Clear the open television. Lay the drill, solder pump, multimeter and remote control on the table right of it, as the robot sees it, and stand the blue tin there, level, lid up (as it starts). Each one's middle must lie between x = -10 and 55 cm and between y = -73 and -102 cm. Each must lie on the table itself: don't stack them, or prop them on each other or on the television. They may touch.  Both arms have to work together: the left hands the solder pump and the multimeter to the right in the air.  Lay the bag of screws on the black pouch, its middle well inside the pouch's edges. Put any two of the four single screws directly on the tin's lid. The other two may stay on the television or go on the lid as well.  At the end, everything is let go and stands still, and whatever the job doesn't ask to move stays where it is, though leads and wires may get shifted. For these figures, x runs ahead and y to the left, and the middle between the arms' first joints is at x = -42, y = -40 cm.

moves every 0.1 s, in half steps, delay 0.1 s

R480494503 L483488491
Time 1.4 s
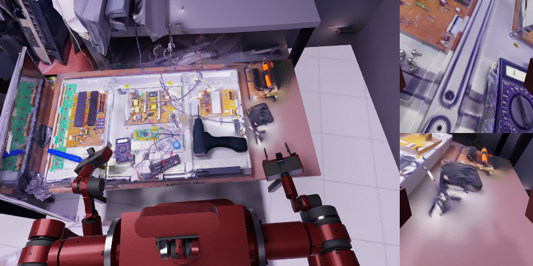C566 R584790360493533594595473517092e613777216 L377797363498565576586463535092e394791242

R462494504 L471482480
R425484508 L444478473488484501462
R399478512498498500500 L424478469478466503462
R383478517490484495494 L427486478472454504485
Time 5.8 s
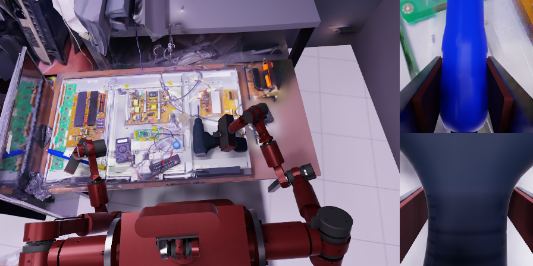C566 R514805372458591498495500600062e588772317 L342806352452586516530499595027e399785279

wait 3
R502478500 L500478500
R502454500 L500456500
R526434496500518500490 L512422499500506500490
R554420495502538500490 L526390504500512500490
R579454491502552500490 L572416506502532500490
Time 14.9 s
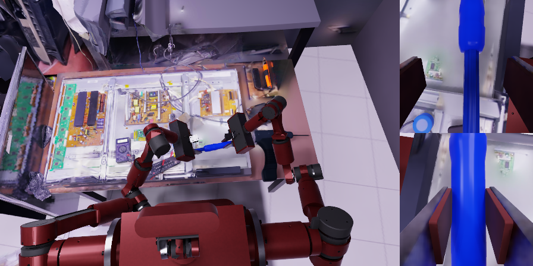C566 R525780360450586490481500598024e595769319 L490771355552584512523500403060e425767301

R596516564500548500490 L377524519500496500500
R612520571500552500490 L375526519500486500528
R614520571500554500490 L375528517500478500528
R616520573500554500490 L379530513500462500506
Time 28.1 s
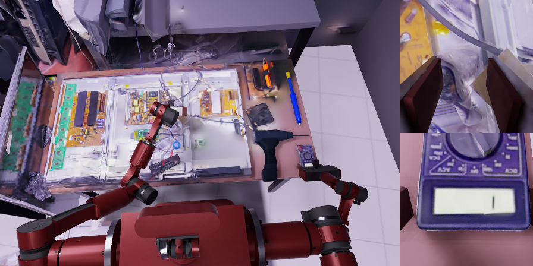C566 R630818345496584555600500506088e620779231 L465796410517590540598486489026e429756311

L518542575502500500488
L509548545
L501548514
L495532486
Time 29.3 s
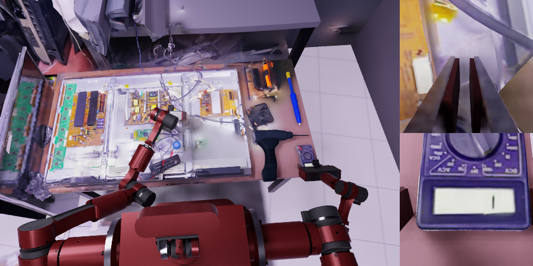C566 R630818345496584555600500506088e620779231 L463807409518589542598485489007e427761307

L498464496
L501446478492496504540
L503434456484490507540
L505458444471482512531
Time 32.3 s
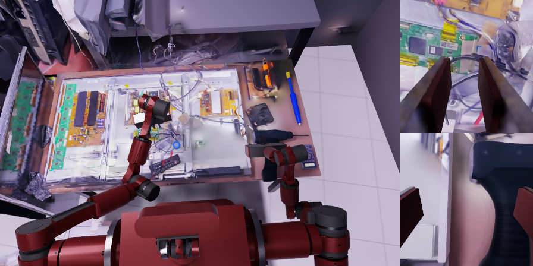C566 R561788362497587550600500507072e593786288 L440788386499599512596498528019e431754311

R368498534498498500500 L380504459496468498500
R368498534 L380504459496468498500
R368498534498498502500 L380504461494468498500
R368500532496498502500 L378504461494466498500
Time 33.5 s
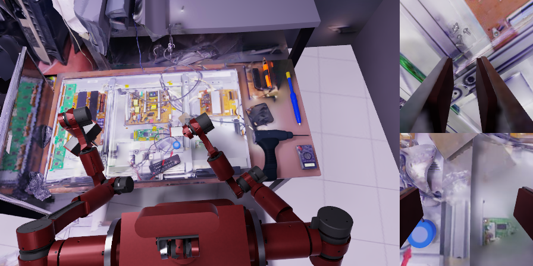C566 R479789384496590544600500508072e534762308 L368794362500600501557499582017e400767309

R386514535498498500500 L494532496
R434528530 L500514500
R476538525
R497528512
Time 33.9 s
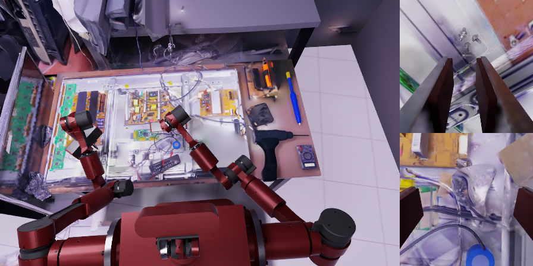C566 R460794390495590543600501510072e523748312 L367800362500600500556500583017e399770305

R500506502
hold
hold
hold
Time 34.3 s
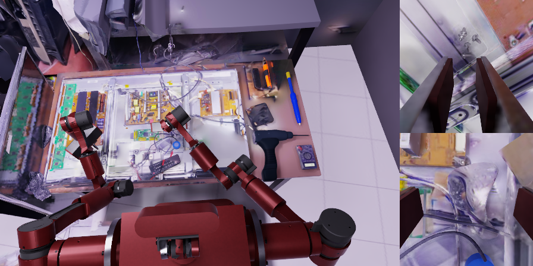C566 R460796391496590543600500509072e523747313 L367800362500600500556500583017e400770305

hold
R504516508500502500500 L502518500
R505530514500506500500 L504536500
R503544520 L504544498
R501550524 L502544498
R501542520 L500532498
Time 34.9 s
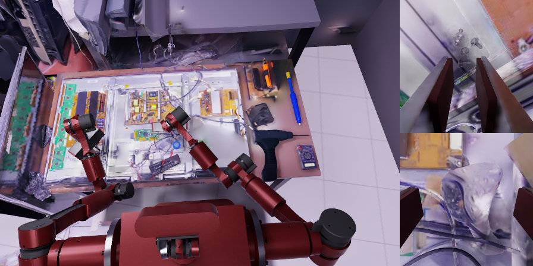C566 R460803395497590543600500507072e523746314 L367807362499600501556500583017e400772303

R499532516 L500520498
R499522512 L500510498
R500514508
R500506504500502500467e490490497 L500500500500500500483
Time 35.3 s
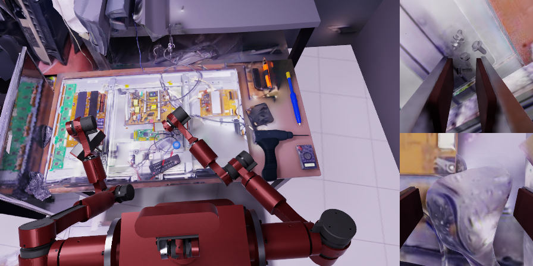C566 R461810398497590543600500507072e523744315 L367810362499600501556500583016e400773301

R500502500500502500467e490494495 L500500500500500500483
R498500498500500500479 L500504498500500500491
R500500500500500500479 L500500500500500500491
R500500500500500500479 L500500498500500500491
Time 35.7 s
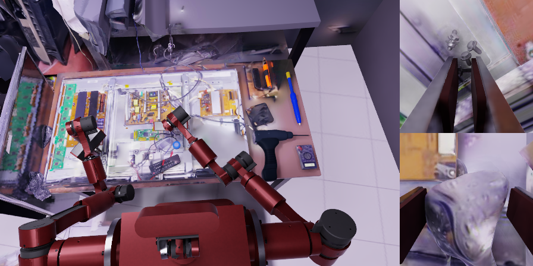C566 R461809399497590543600501505061e522743315 L368810363500600502556498583009e400773301

hold
hold
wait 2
R500486494
R501470486
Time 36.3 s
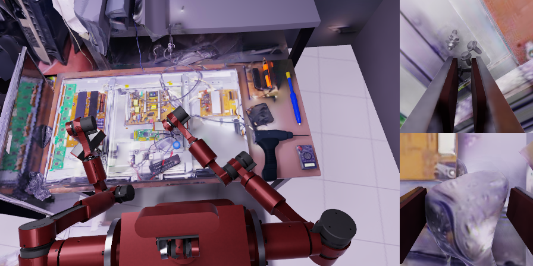C566 R461809398497590543600501506061e522744315 L368810363500600502556498583009e400773300

R501442476
R502422466
R539424480 L500480500
R578434499 L500460500
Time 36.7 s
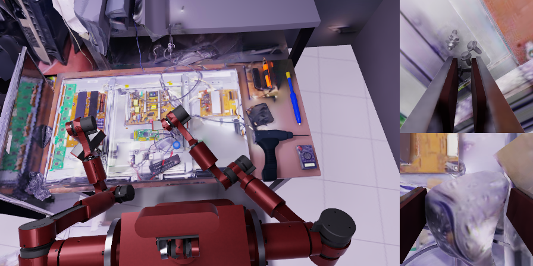C566 R462796393497590543600501506061e523748312 L368810362500600501556499583009e400773301

R611470519e546548495 L508424500500506500491
R624498529e556552497 L518396503500512500491
R632512532 L550422507500534500491
R632510534 L580458509500554500491
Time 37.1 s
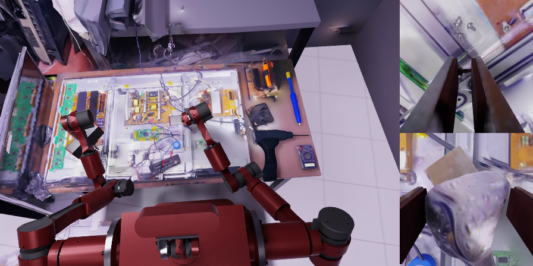C566 R485790397497590543600500507061e533757311 L371795362500600501563500578009e401769306

R632508534 L592484505500560500491
R632508534 L592496505500560500491
R632508534 L592500505500562500491
R632508534 L592500505500562500491
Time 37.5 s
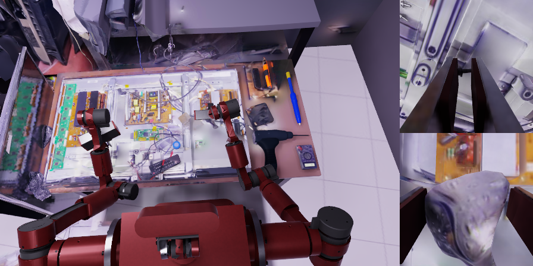C566 R512792404497590543600500506061e549765314 L389791364500600501590500544009e406768307

R632506534 L592500505500560500491
R632506534 L592498505500560500491
R632506534 L592498505500562500491
R632506534 L592500505500562500491
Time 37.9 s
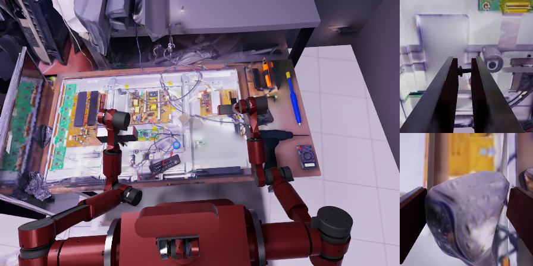C566 R539793411497590543600500506061e565768318 L409790365500600501600500499009e410768306

R632506534 L592500505500560500491
R632506534 L592498505500560500491
R614530529 L592498505500562500491
R597554524 L592498507500562500491
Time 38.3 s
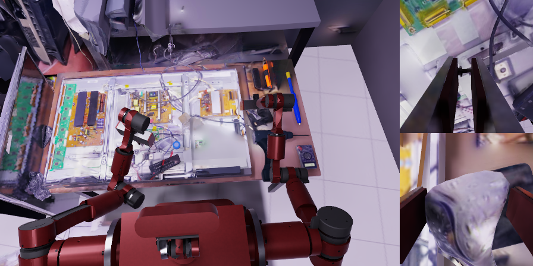C566 R566795418497590543600500506061e580769320 L428791366500600501589500454009e414766307

R555570513 L592498507500560500491
R520578503 L592496507500560500491
R504558500 L592498505500562500491
R502536500 L592498505500562500491
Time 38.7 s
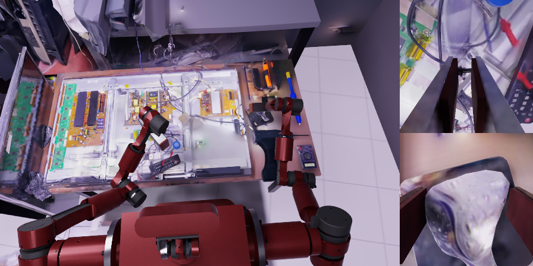C566 R577809421497590543600500505061e587771317 L448791367500600500559500419009e418762311

R500516500500500500516 L568526506500544500491
R500504500500500500516 L546552505500528500491
R500500500500500500506 L520544503500514500491
L504530500
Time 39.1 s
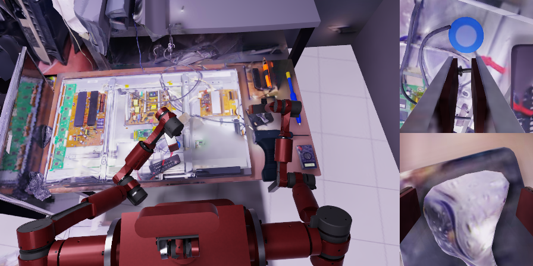C566 R577812421497590543600500505076e587772316 L461796369501600501533500405009e420759313

L500514500
L500504498
hold
hold
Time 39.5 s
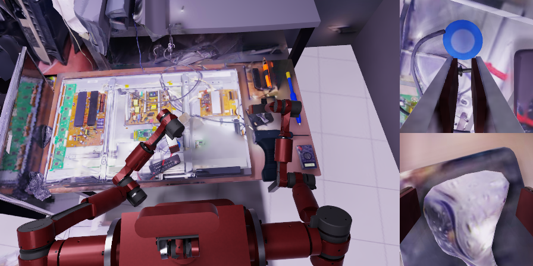C566 R577812421497590543600500505076e587772316 L462799368501600500532500405009e419760312

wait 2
L512510505
L525520510
L526530508
L520534505
L508528502
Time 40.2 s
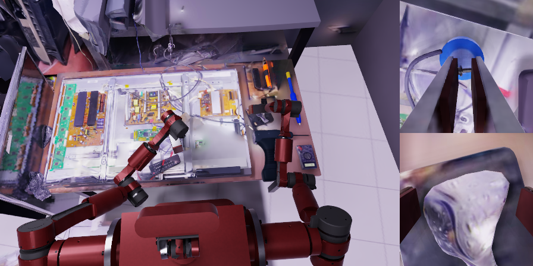C566 R577812421497590543600500505076e587772316 L466804370501600500532500405009e421760312

L502518502
L500508500500500500514
L500502500500500500509
hold
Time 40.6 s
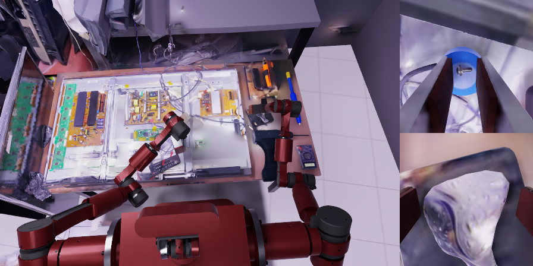C566 R577812421497590543600500505076e587772316 L467807370501600500532500405018e421760312

hold
hold
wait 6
L500478500
L500456500
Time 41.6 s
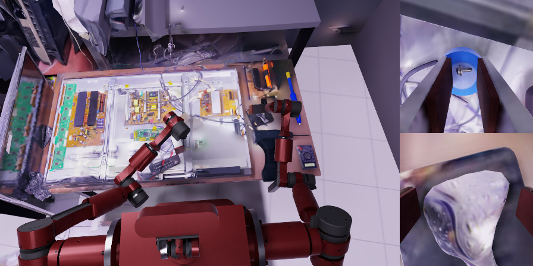C566 R577812421497590543600500505076e587772316 L467807370501600500532500405018e421760312

R500478500 L480428501500494500500
R500454500 L462406500500486500500
R496416498 L420436499500474500500
R492388496500496500500 L384474497502464500500
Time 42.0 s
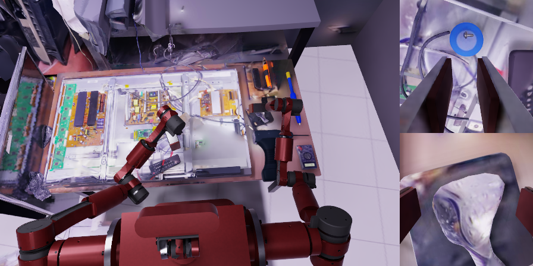C566 R576806420497591542600500506076e587771317 L460792370501600500539500408018e420758314

R455398475502480500500 L368496496500460500500
R423420453502464500500 L370502496500460500500
R400462438500454502500 L368502496500458500500
R390492431502450504500 L368502496500458500500
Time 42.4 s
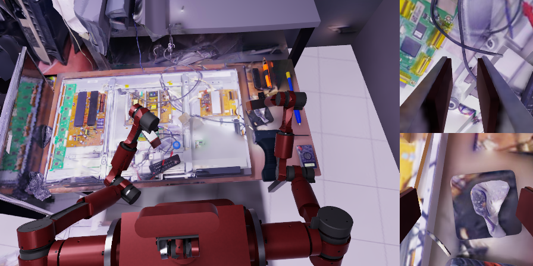C566 R565787414489590542597500524076e585768321 L434790370501600501564500423018e409764312

R384504427500448504500 L368502496498460502500
R384504427500448502500 L368500496498460502500
R384504427502448502500 L370500496500460500500
R386506427502448502500 L370500496500460500500
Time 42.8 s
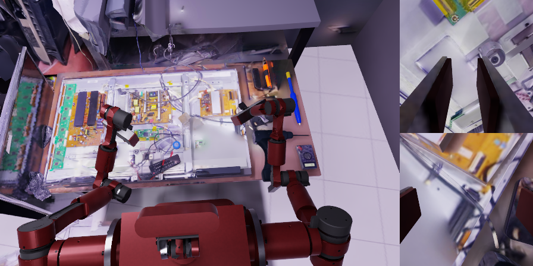C566 R541787399472589535581501559076e579771316 L406790369501600501584500445018e396767310

R386504427502448502500 L368502496500458500500
R386504427500446504500 L368500496500458500500
R384502427500446504500 L370500496500460500500
R384502427502448502500 L370500496500460500500
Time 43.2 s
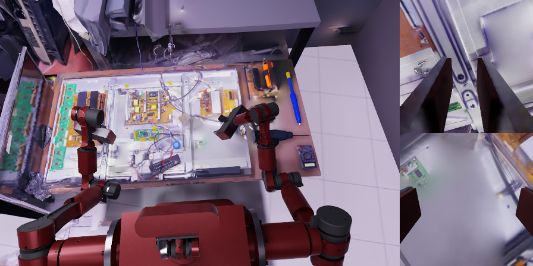C566 R517788383459589522551502586076e572773313 L378791367501600500596499474018e383768309

R386502425502448502500 L370502496500458500500
R386502427500448502500 L370504496500458502500
R386502427500448502500 L412536497500474502500
R386502427502448504500 L452566499500486500500
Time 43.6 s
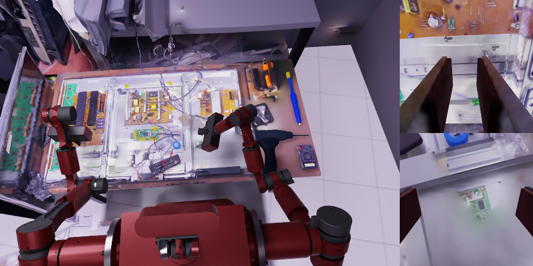C566 R493789367453588505514502599076e562772312 L352792367500600501600500502018e372767308

R386502427502448504500 L482556497
R386502427502448502500 L494534498
R390506429502450502500 L500514500
R394510432500452502500
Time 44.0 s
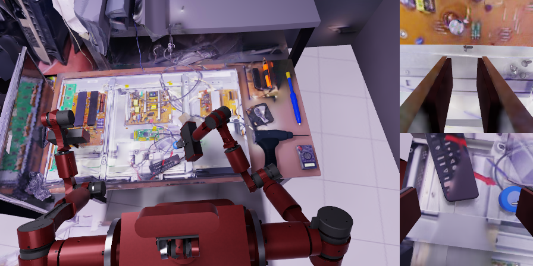C566 R469790352452587488475500597076e550767313 L348801367500600501600500507018e370769305

R431524456500468502500
R467536480500486500500
R490526493
R498508498
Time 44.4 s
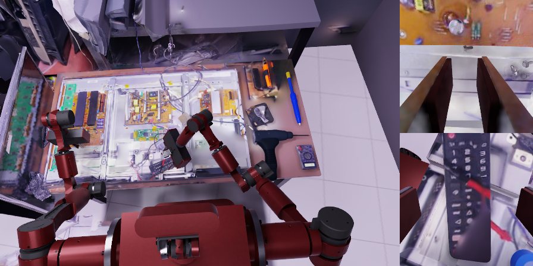C566 R456795344455587478457500590076e542763313 L348801367500600501600500507018e370769304

hold
hold
L510500497500490500500
L520498493500478500500
L535496490500466500500
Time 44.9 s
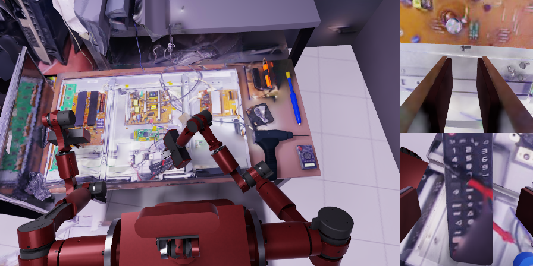C566 R456796344455587478457500590076e542764313 L349801367500600501599500512018e372770304

L545494487500456500500
L549496487500454500500
L549496487500454500500
L547494487500454500500
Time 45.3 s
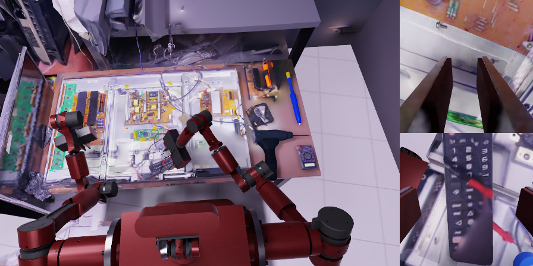C566 R456796344455587478457500590076e542764313 L358800364500600501590500543018e383771305

L547494487500456498500
L531508492500472498500
L516520495500486500500
L506514496
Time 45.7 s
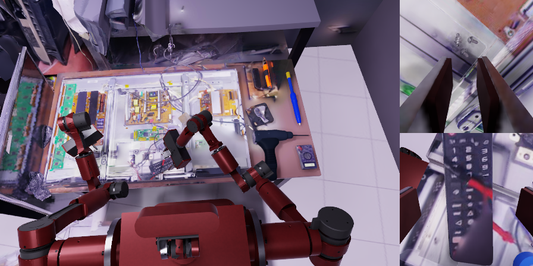C566 R456796344455587478457500590076e542764313 L366801362500600501576499565018e394771304

L502504498
hold
hold
R500516500 L500514500500496500500
R498530502 L500530500500490500500
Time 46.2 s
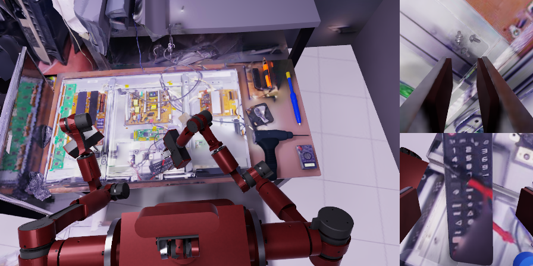C566 R456796344455587478457500590076e543764312 L366802362500600501574499567018e395772303

R500536500 L500536498500492500500
R500536500 L500536498
R500532500 L500526500
R500526500 L500516500
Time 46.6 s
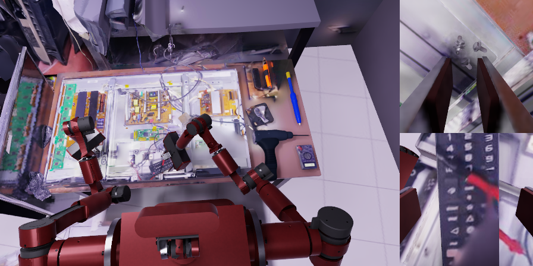C566 R455803344455587478456500590076e543765311 L366809362500600501571499570018e396774300

R502514500500500500460 L500508500500500500482
R502504500500500500460 L500502498500500500482
R500500500500500500460 L500500498500500500494
R500502500500500500460 L500502498500500500494
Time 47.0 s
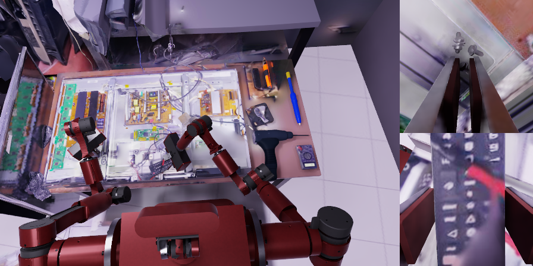C566 R456805344455587478456500590049e544766310 L366810362500600502571498570007e396775300

R500502500500500500460 L500500500500500500494
R500500500500500500460
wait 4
R500478500 L500480498
R500456500 L500458498
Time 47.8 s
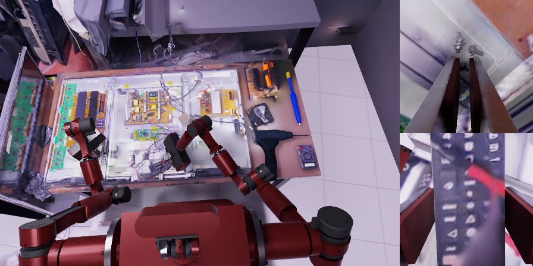C566 R456805344455587478456500590049e544766310 L366810362500600502571499570007e396774300

R532436502500512500490 L510424503500506500494
R564424502500524500490 L520396505500512500494
R600456504498536498490 L558422507500536500494
R622490503498544498490 L590460509500556500494
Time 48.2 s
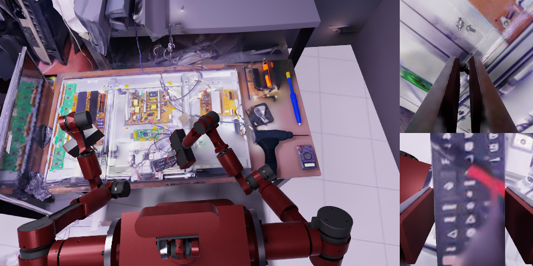C566 R465792344453587484468500595049e548769309 L370795362500600501577500564007e397770306

R634508504498548496490 L604486508500562500494
R634508502498548496490 L604496508500562500494
R634508502498548498490 L604500506500562500494
R632508502498548498490 L604498506500562500494
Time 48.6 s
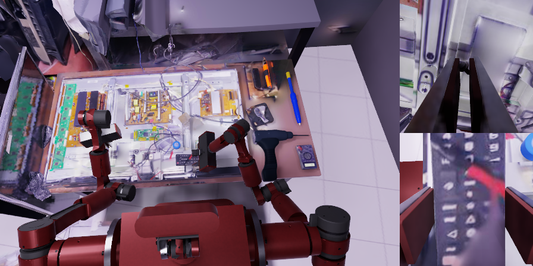C566 R492792345452587500503502600049e563779300 L391791364500600501597500524007e402769307

R632508502498550496490 L604498506500562500494
R634508504498550496490 L604498508500562500494
R634506504498548496490 L604500508500562500494
R634506502498548496490 L604498506500562500494
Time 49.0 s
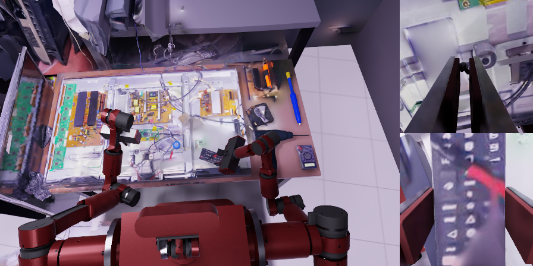C566 R520793346456588515538503592049e578786289 L413790365500600501597501477007e408768307

R634506502498548496490 L604498506500560500494
R634508502498548498490 L604498508500560500494
R632506500498548498490 L604498508500562500494
R632506500498548496490 L604496508500562500494
